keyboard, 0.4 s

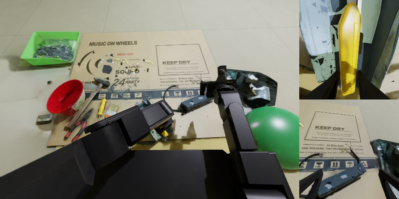R 306 519 392, 12 54 83, 99 -17 -3, 99. L 62 717 228, 5 100 -6, 80 0 60, 33. Base. Camera 757, 0 86 50, 100 1 0

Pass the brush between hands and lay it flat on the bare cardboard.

L> a37 r32 s5 k3 e8 l2 z11 B 0 0 -0.1
